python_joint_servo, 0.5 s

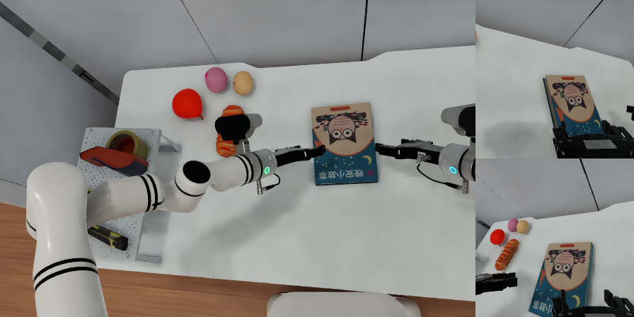R joints 60 73 -7 78 -104 -15 54, 426 -111 104, 42 57 -71, 29 -82 -49, 63. L joints -56 -76 172 84 -177 6 41, 419 68 108, 42 -54 -73, -17 -84 51, 63. Camera 150 -2 919, 29 26 -92, 6 -96 -26
right.servo_j([1.045, 1.272, -0.123, 1.353, -1.814, -0.266, 0.947])
right.gripper.move(0.063)
left.servo_j([-0.977, -1.318, 3.011, 1.472, -3.095, 0.102, 0.719])
left.gripper.move(0.063)

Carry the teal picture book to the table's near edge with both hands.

right.servo_j([1.187, 1.334, -0.311, 1.264, -1.936, -0.389, 1.224])
left.servo_j([-1.070, -1.359, 3.081, 1.373, -3.097, -0.008, 0.620])
